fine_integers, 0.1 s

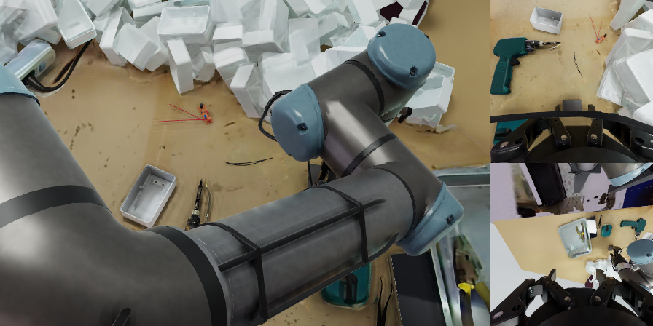R 375 -312 403, 46 1 -89, -1 100 1, 88. L 545 5 46, -1 17 -98, 100 6 0, 64. Camera 106 26 897, 44 10 -89, 23 -97 0
37542,-31199,40343,-166,26689,127,8754,54519,528,4611,-20612,-21934,-1831,6424

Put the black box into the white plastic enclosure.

37543,-31199,40344,-166,26689,127,8760,54301,629,3998,-20383,-22112,-1793,6371
